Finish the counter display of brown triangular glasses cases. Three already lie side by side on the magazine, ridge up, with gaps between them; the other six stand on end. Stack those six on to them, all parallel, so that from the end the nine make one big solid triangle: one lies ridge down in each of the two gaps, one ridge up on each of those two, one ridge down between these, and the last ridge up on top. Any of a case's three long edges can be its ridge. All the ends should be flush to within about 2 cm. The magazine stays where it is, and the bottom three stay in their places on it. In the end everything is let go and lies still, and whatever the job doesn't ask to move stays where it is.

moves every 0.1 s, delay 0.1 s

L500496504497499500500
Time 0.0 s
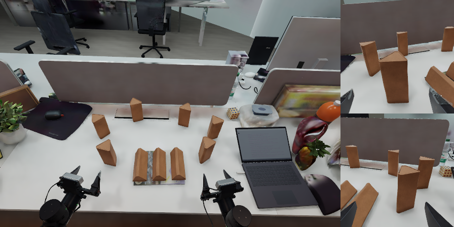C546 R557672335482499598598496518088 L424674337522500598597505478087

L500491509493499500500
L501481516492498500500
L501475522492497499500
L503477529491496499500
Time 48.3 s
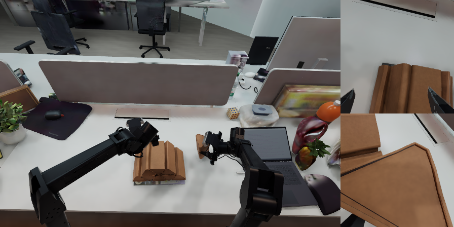C546 R549687376432560542534475591061 L470664370494575566596486525087

R485486499509490492490 L470492511502493494500
R484487499510490492490 L468492511502493494500
R484487498510490493490 L470492511502493494500
R484487499510490493490 L470492511502493494500
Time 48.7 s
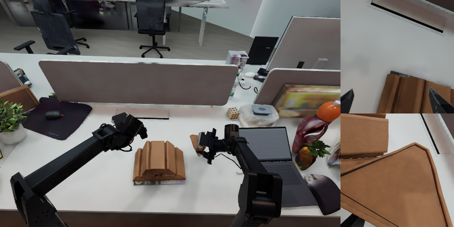C546 R544685376434563540521464591061 L459660373492574567592479534087

R483487499510490492490 L468494511502494494500
R483487498509490493490 L470494510502494494500
R482486497510490493490 L469494510503494494500
R482487497511489492490 L468494510503494494500
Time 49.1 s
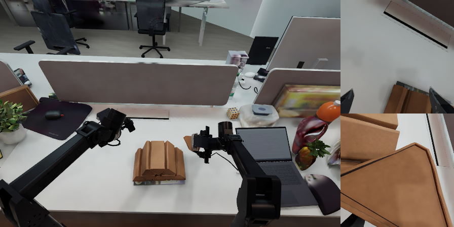C546 R538682375436567539506454588061 L446658377492573568586471542087

R484487498510491493490 L475495509502496495500
R483487497510490492490 L475496509502496496500
R479486496512488490490 L474497508503496496500
R475485495514485490490 L474496508503495496500
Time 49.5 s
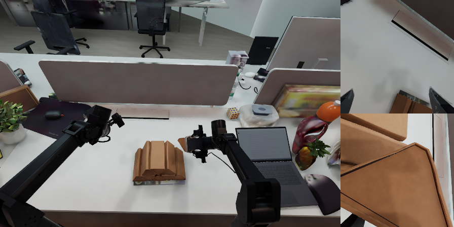C546 R531679374440570539488444582061 L434656380491572569581465547087

R476485494514485489490 L477495508503496496500
R477486494514486489490 L482497507502497496500
R477486494514486489490 L484497506502497496500
R478486494514486490490 L487498505502498497500
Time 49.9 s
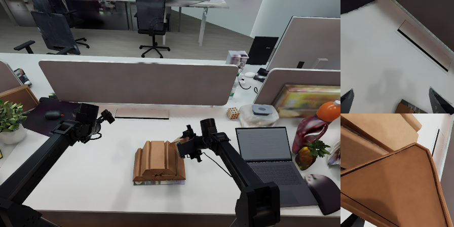C546 R522676371444573539464436568061 L426655382490570571576460551087

R478486493514486490490 L488499504502498498500
R478486492514485489490 L491499504
R478487492514485489490 L492499504501499498500
R479488493514486489490 L494499503
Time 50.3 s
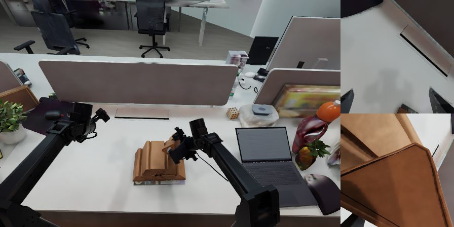C546 R514674368448575540443434549061 L421654383489569571574458552087

R479489493514486490490 L494499503502499498500
R479490492514485490490 L495498503
R479490493515485490490 L495498503
R480491493515486490490 L496499503501500499500
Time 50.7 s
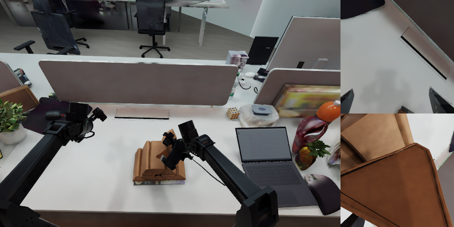C546 R505672364452577542424439524061 L419654383489569572572456553087

R481493495515486490490 L495499503
R488494498510491494490 L497499503
R490496498509491494490 L497499503501499499500
R489498498510491494490 L498499503
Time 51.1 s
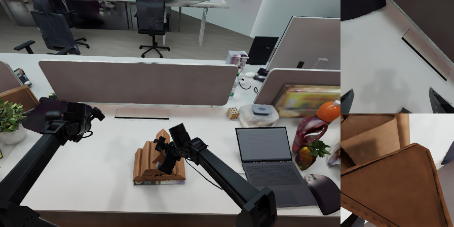C546 R501672362454577545417445509061 L417654384489569572572455553087

R488498497510491494490 L497499503
R493500500507494497490 L499499503
R496501502504497500490 L500499503
R498503503 L501499503
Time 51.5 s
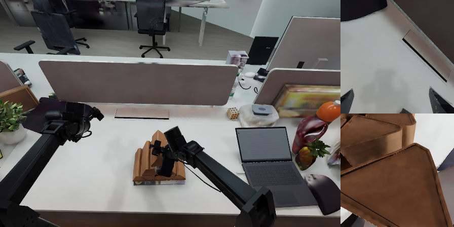C546 R499674360455577546413450498061 L416654384489569572571455554087

R498502503 L501499503
R497502503503499501490 L501499503
R497500503 L501499503
R498498502 L501499502
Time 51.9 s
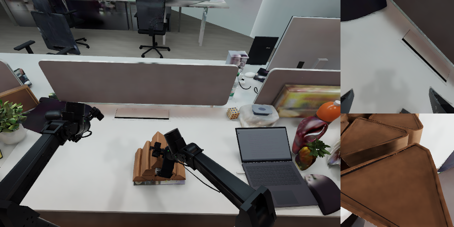C546 R498677360455577546413451497061 L416654384489568572571455553087

R498496502
R498496502
R497495502
R498495502
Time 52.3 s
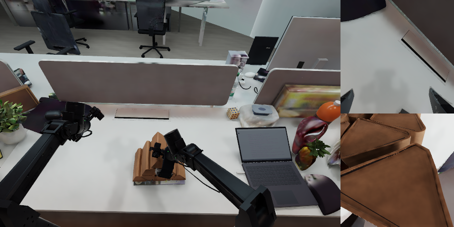C546 R498677360455576546413450497061 L417654384489568572571454553087

R498496502
R499497501
R499497501
R499498501
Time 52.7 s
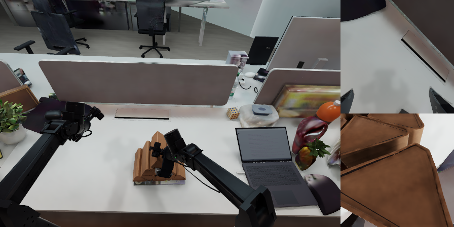C546 R498676361454575547414450496061 L417654384489568572571454553087

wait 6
R500504500499500502490
R499507500499500504490
R499511499499499504490
R499511499499499504490
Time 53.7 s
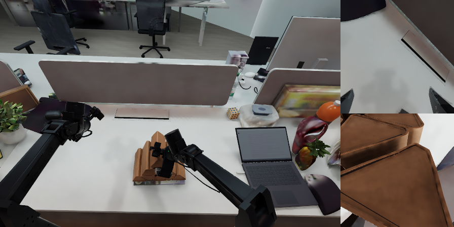C546 R498679361451574546415447496061 L417654384489568572571454553087

R499508500
R500506500
R500505499
R500505499
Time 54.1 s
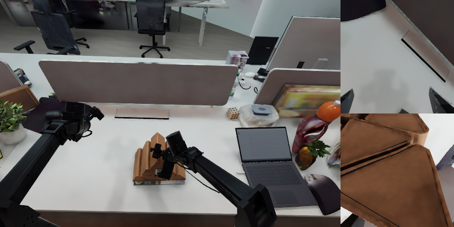C546 R497680361450573547416445495061 L417654384489568572571454553087

R500504499
R500503499
R501504498499501500514
R501504498499501500512
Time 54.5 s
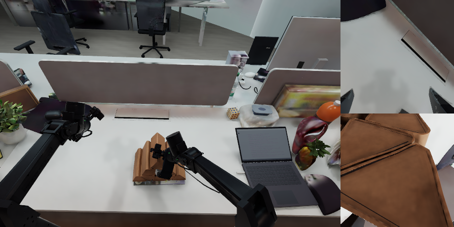C546 R497680361450572547417445495064 L417654384489568572571454553087

R501503498499501500508
R501502499
R501502499
R500502499
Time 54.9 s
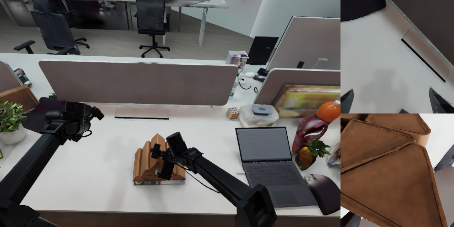C546 R497681361450573547417445496072 L417654384489568572571454553087

R503497497
R506492495
R510485491
R512481489
R516474485
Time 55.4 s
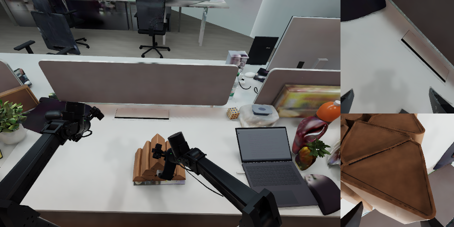C546 R500675358450572548417445496072 L417654384489568572571454553087

R518469483
R511468490499499499508
R502471497498499499508
R495481504498499499513
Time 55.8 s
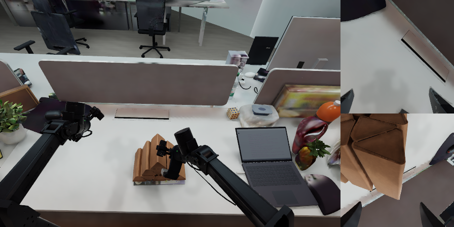C546 R504660356449571549417444495081 L417654384489568572571454553087

R491491506498499498509
R494499504498499498505
R499501501
R501502500
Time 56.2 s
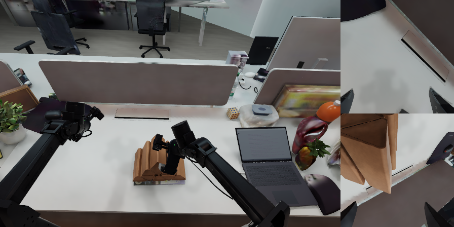C546 R501658357449572547417445495087 L417654384489568572571454553087

R501502500
R501502501
R501502501
R501502501
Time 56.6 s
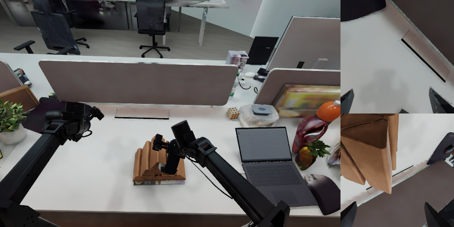C546 R501659357449573547417445495087 L417654384489568572571454553087

hold
hold
hold
hold
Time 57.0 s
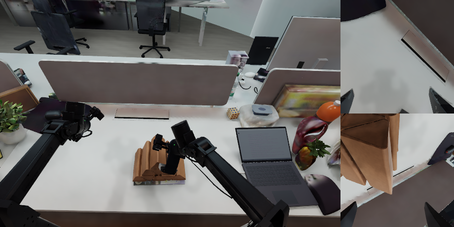C546 R502659357450573547416445496087 L417654384489568572571454553087

hold
hold
hold
hold
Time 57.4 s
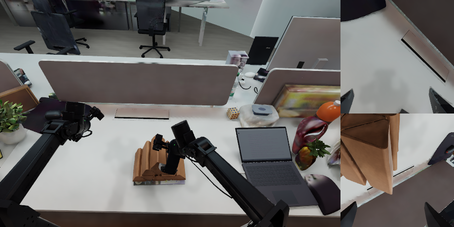C546 R502659357450573547416445496087 L417654384489568572571454553087

hold
hold
hold
hold
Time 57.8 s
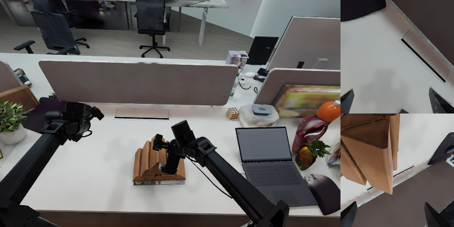C546 R502659357450573547416445496087 L417654384489568572571454553087

done
